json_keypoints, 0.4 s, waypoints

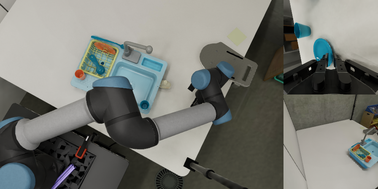R 528 -466 24, -66 11 -74, 73 -13 -67, 14. Camera 308 -313 1191, 16 8 -98, 45 -90 0
{"arm": {"points": [606.7, -480.0, 113.8, 515.5, -464.1, 35.7, 540.3, -468.6, 13.1]}}

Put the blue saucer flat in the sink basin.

{"arm": {"points": [603.3, -481.4, 112.3, 516.5, -465.8, 30.3, 531.0, -468.4, 16.8]}}
